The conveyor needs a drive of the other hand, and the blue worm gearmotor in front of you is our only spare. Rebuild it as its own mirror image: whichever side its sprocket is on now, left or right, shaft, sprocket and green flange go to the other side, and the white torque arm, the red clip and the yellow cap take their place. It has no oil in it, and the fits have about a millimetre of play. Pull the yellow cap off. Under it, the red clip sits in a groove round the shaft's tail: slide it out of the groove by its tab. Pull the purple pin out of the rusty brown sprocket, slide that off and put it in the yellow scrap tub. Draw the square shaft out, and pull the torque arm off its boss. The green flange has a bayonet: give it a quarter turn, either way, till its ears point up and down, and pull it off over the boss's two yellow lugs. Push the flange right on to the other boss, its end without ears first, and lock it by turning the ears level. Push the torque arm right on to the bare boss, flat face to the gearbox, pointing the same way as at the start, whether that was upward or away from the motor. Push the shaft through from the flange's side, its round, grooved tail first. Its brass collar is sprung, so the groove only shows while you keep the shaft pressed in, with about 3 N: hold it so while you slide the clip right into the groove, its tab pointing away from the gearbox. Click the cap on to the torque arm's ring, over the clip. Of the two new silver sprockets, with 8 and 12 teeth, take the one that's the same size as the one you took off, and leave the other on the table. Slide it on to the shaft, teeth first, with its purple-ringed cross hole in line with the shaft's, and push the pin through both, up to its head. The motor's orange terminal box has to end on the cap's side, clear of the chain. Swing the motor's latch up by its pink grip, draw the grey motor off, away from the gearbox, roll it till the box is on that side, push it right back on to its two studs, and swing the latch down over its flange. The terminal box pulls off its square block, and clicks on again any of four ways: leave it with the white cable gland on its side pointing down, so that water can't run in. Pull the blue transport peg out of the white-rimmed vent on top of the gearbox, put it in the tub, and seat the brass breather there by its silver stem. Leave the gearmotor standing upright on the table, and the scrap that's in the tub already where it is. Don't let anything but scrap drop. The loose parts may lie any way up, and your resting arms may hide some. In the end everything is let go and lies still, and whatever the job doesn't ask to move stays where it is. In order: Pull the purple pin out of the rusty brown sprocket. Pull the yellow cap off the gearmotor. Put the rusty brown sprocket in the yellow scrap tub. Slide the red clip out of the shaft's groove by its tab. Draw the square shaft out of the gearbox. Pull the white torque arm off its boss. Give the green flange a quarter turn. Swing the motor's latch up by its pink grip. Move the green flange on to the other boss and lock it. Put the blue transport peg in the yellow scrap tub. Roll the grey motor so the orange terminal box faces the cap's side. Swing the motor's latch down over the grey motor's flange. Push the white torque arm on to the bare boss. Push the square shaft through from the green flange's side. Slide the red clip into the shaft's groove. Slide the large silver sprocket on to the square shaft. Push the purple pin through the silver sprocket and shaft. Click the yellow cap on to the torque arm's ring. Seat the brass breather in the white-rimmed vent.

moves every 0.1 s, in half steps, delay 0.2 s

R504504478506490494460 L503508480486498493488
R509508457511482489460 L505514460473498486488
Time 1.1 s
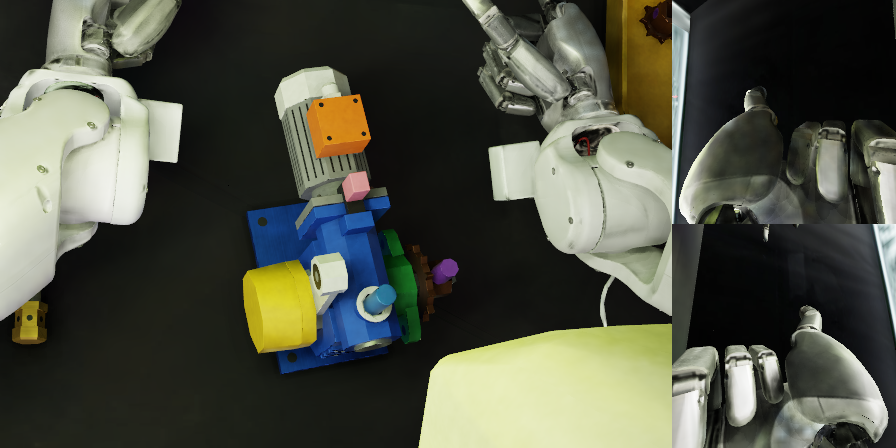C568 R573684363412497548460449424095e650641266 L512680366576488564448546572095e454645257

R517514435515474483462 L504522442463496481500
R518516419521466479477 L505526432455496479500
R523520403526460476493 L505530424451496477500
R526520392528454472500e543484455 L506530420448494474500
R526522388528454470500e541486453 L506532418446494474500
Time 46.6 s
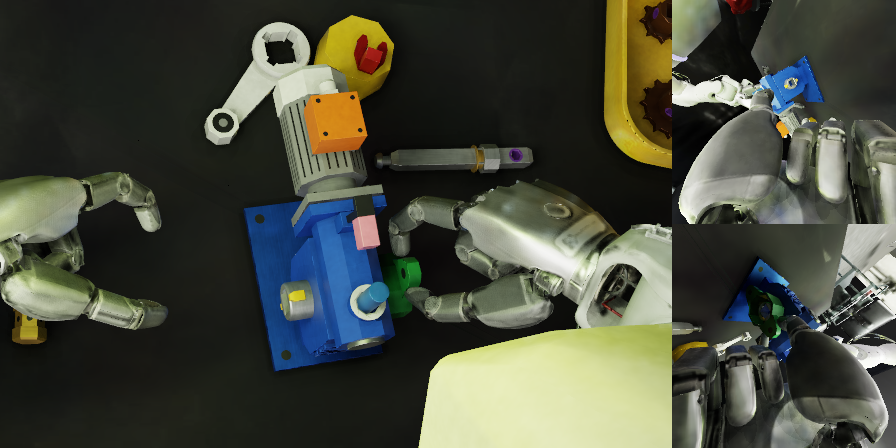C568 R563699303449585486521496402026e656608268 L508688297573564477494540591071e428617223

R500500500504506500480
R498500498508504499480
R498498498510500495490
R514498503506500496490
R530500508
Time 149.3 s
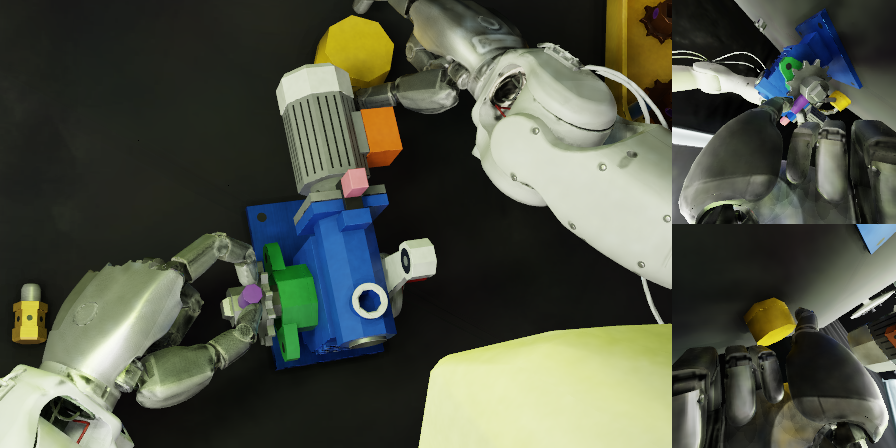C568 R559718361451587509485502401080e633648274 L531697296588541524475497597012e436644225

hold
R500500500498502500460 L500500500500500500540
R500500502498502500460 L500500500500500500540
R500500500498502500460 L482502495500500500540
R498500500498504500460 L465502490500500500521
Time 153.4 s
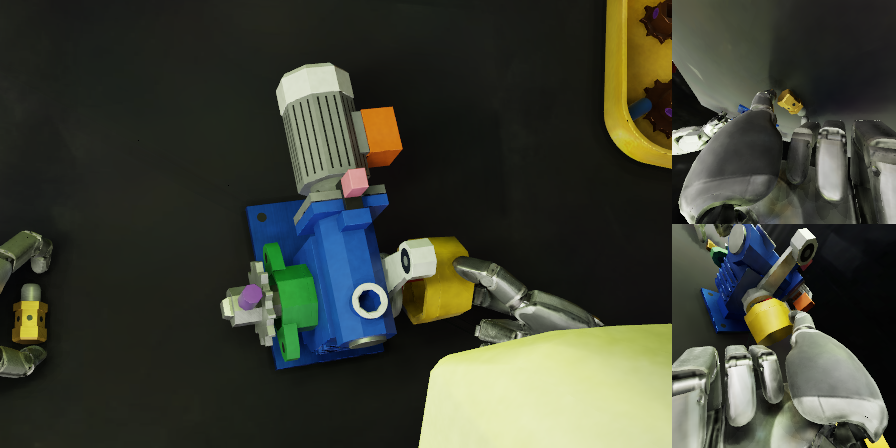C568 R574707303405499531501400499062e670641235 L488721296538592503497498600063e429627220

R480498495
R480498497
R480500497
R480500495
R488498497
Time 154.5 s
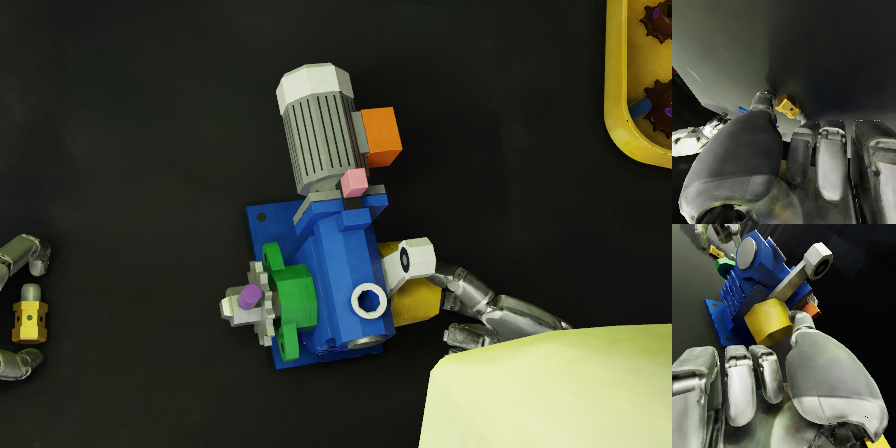C568 R567707302405499532501400499062e668645237 L487723295539592503497498600063e430628220

R513494489500500500518 L500500500500500500460
R532490478 L500500500500500500460
R539482481506494496500 L500500500500500500460
R539476487513488491500
R524472502527476482500
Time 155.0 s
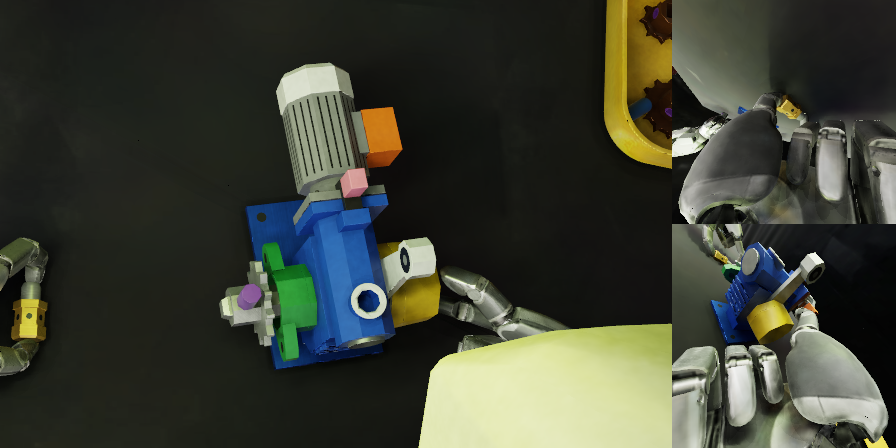C568 R571705298405499530501400498080e670641235 L487723295539592503497498600045e430628220

R511466515540464475500
R505464520542462473500
R500464522542462475500 L502500500
R496462522542460475500 L502500500500498500490
R497462520544462475500 L500500500502494500490
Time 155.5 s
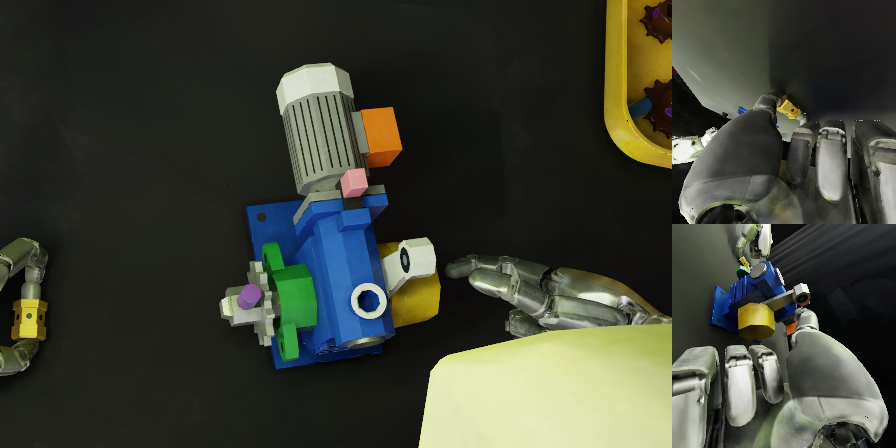C568 R575697300401511506488406469080e673633234 L487723295539592503497498600045e430628220

R495460520544462475500
R491460519544462475500
R489462519544462475500 L500482498
R487462519544462475500 L500464498
R485460519544462475500 L508452507496498494490
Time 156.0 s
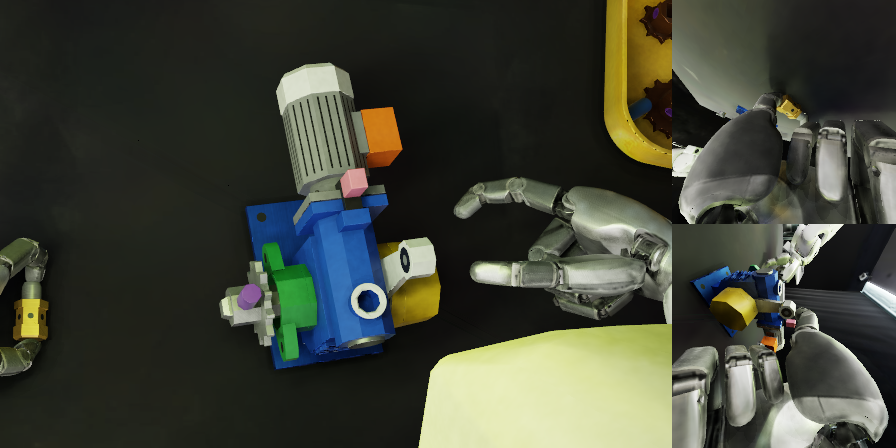C568 R573686305412541477489435425080e673631239 L488722295539592504495497600045e430628220

R483460517544462475500 L515444511495494488490
R481460517546462475500 L537442521490488471490
R477458516546460477500 L554442528485482457490
R475460516544460477500e485486537 L566436533483480451490
R475460516546462477500e485482539 L570432533480480446490
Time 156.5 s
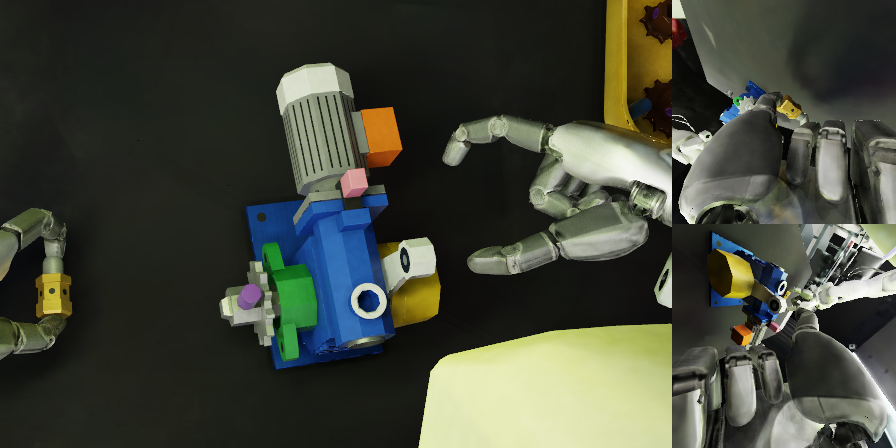C568 R569676309433569472507469405080e671630245 L492710298550587502490503599045e429623218

R473458514546462477500 L572432535480480444490
R471460512546462475500 L572434535482478447490
R471460512546462475500 L572434533482478447490
R469460512544462477500 L570432533480480444490
R467460512546462477500 L572432533480480444490
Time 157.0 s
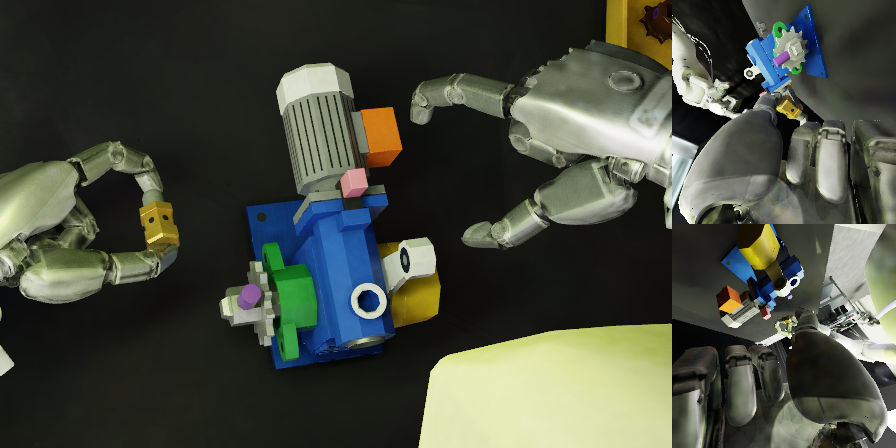C568 R561664313464593491544508411080e665626256 L512689308588547504478532592045e430629223

R467458512546462475500 L572434535480478446490
R465458512546464475500 L572434533480478446490
R463460511546464475500 L574434533482480447490
R465464510542464477500 L570438531481482451490
R467464510540466477500 L564442528483482453490
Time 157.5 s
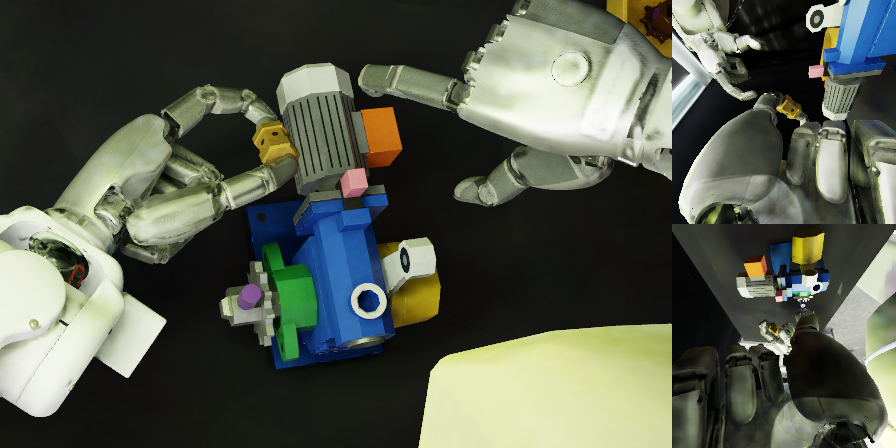C568 R553654316485596524577527442080e659620266 L530670318598498520485559579045e435640230

R474470506531474482500 L553454522487486461490
R480480505523482488500 L543464517488490469490e532534524
R490490503512492495500 L522480508493494483490e517514515
R496496500e500482500 L506494500
Re500484498
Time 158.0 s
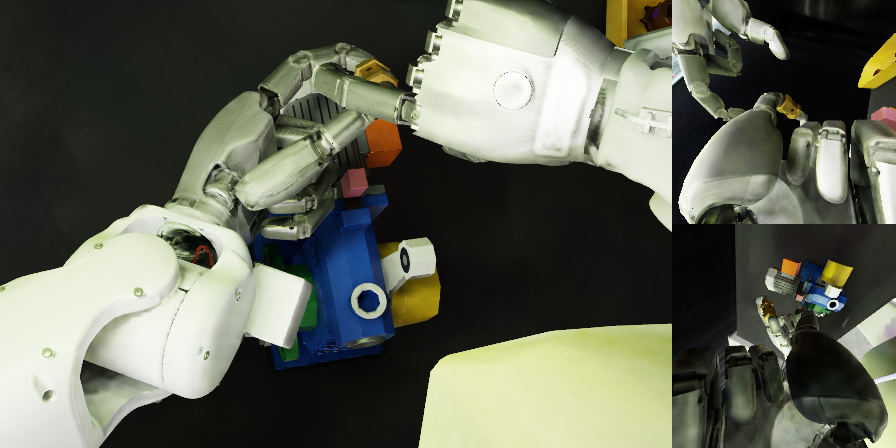C568 R546647318492587548592525470080e653613272 L544658325588467535499572569045e444652236

hold
hold
hold
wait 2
R500500500500500500464
R500500500500500500464
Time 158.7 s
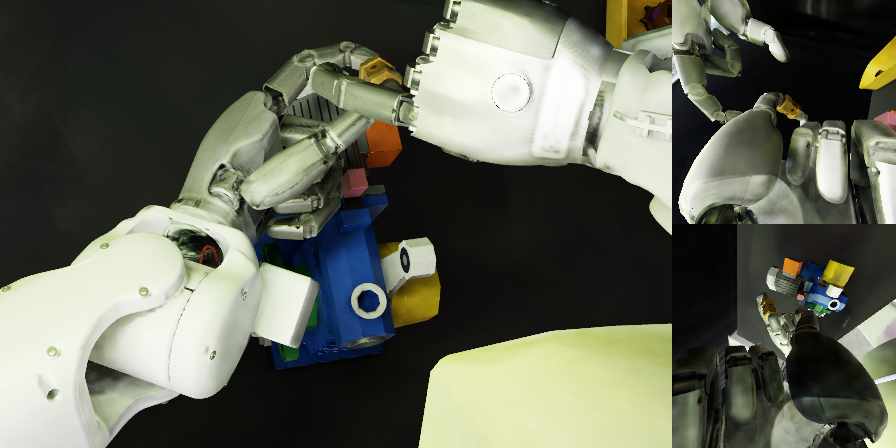C568 R546646318492587549592526470080e653611272 L544658325587467536499572569045e445653237

R500500500500500500490
hold
hold
hold
hold
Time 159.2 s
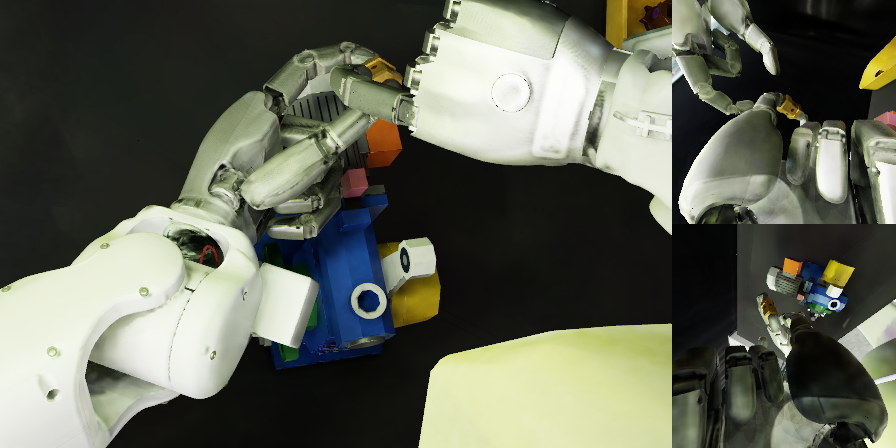C568 R546646318492587549592526470044e653611272 L544658325587467536499572569045e445653237

R500510506498500500500
R497522514496500502500
R497528516
R497530516e494492506
R495528514e492486505
R497524514
R498514506
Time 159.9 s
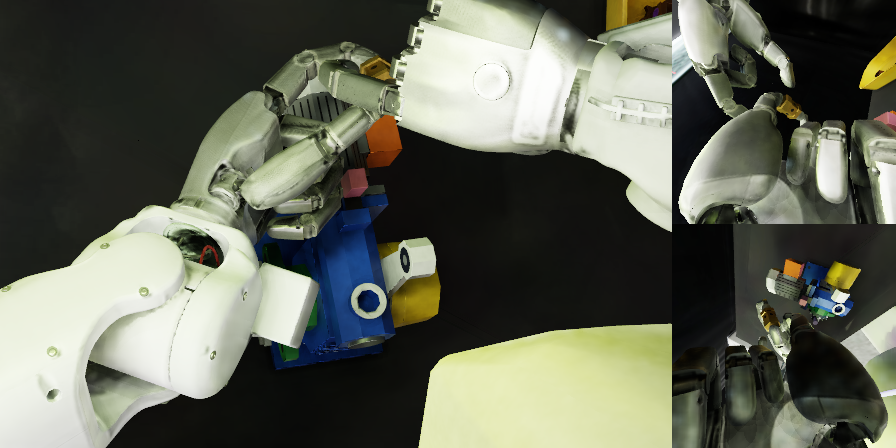C568 R545653322491588547592526470044e651611273 L544658325587467536499572569045e445653237

R500504500
hold
hold
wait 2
R500500500500500500460
R500500500500500500460
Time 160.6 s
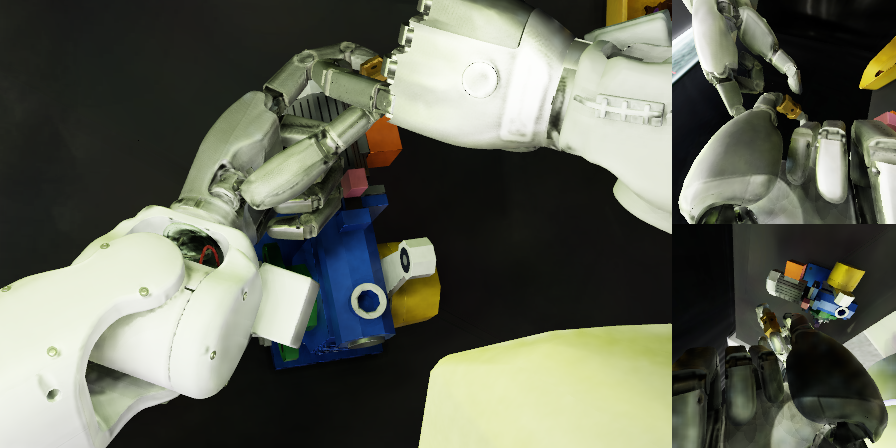C568 R545655323491588547592526470044e651611274 L544658325587467536499572569045e445653237

R500500500500500500480
R500500500500500500480
R500500500500500500480
R500500500500500502490
R500500500502502506490
hold
Re500492500
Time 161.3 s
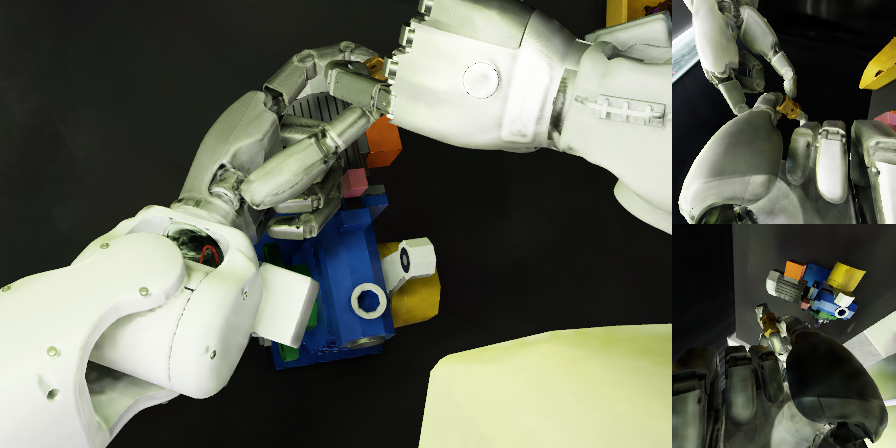C568 R545655323490587548591527470024e651611273 L544658325587467536499572569045e445653237

Re500490500
hold
hold
hold
hold
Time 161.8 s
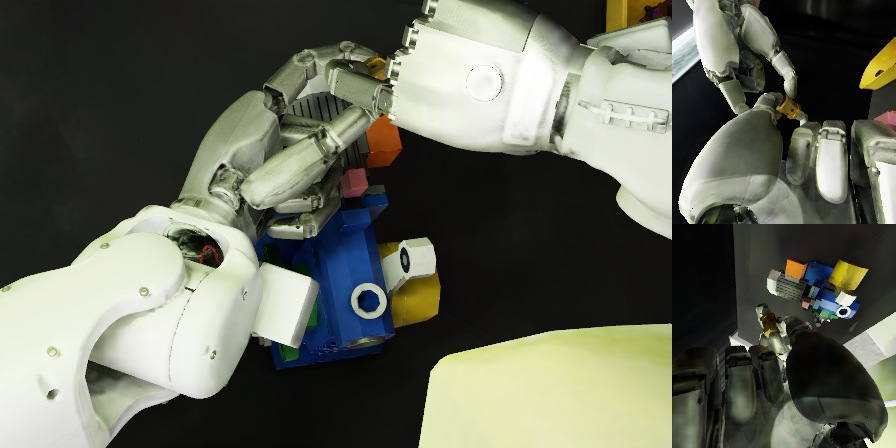C568 R545655323489587548591528469024e651611273 L544658325587467536499572569045e445653237

L500500500500500500525
L500500500500500500525
L500500500500500500518
hold
hold
hold
